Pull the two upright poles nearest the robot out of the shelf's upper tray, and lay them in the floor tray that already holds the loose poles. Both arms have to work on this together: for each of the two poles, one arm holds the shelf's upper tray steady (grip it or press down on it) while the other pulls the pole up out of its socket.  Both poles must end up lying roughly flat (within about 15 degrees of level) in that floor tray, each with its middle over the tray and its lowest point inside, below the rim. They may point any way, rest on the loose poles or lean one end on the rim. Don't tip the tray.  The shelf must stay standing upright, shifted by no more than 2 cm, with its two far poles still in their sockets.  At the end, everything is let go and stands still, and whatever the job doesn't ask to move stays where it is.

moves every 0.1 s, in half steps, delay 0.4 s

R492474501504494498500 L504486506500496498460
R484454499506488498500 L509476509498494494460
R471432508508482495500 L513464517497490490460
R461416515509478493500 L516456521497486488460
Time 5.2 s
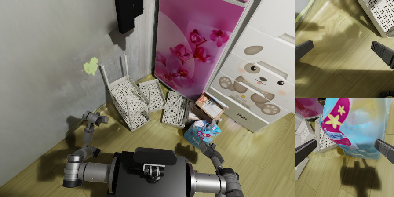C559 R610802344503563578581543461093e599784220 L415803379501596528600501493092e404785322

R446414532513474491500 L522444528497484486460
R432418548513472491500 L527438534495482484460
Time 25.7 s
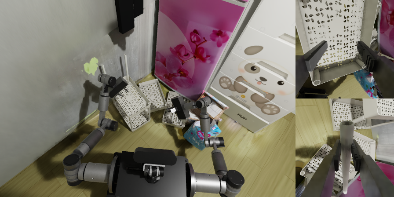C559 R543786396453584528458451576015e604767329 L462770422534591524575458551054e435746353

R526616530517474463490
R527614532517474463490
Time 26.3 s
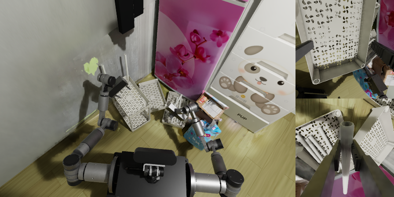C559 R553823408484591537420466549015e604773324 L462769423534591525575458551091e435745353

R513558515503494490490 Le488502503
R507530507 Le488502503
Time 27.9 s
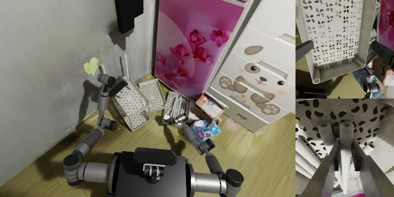C559 R559866415501589546406485531015e593776321 L461769422534591524574458552091e433746353

hold
hold
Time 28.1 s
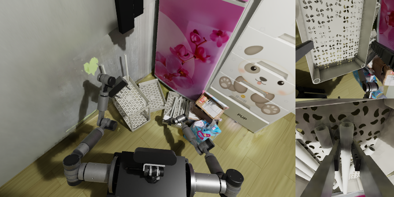C559 R559867415501589546406485531015e592776321 L462769422534591524574458552091e433746353

R500500500500498502515
R500500500500498502515
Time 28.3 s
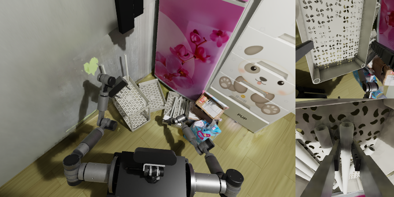C559 R559867415501589546406485531015e592776321 L462769422534591524574458552091e433746353

R500500500500500500510
hold
hold
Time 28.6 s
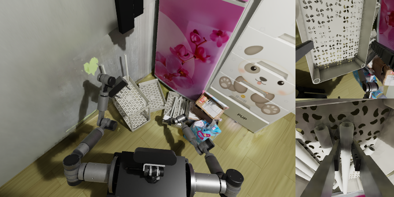C559 R559867415501589546406485530017e592776321 L462769422534591524574458552091e433746353

hold
R500482498
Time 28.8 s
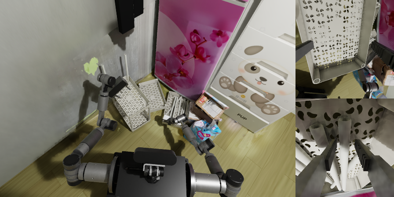C559 R558866416500589546406484529029e592776321 L462769422534591524574458552091e433746353

R500462494
R503444492
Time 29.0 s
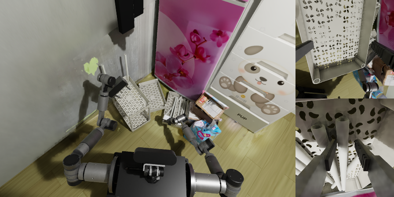C559 R558867416500589546406485529029e592776321 L462769422534591524574458552091e433746353

R505432488
R507414481
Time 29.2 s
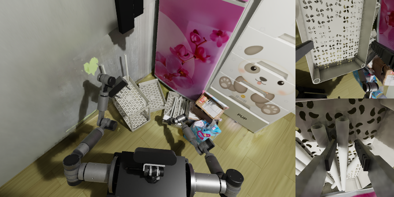C559 R558866415500589546406485529029e593776321 L461769422534591524574458552091e433746353

R508402477
R514402473500500500540
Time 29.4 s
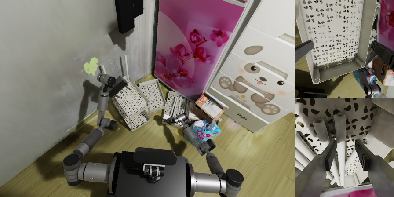C559 R558861415500589546406484529029e596777320 L461769422534591524574458552091e433746353

R517402467500500500540
R519414466500500500540
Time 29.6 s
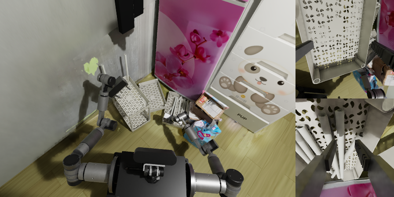C559 R558852413500589546406484529029e599778320 L461769422534591524574458552091e433746353

R518424469500500500527e514500497
R514442475500502500514e506502496
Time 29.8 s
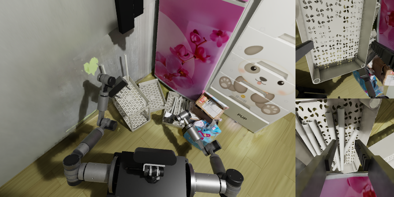C559 R559842410500589546406485529034e604778320 L461769422534591524574458552091e433746353

R510454479
R505476490
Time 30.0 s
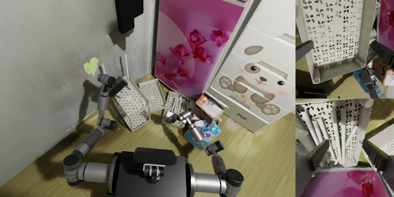C559 R561832406500589546406485529060e607777320 L461769422534591524574458552091e433746353

R502494498
hold
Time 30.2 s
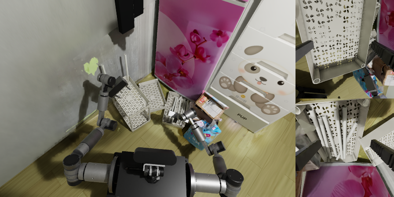C559 R562823404500589546406484529079e609777320 L461769422534591524574458552091e433746353

hold
hold
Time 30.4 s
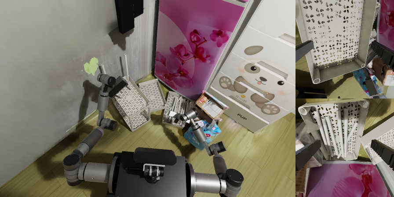C559 R564820401500589546406485530080e609777320 L461769422534591524574458552091e433746353

hold
hold
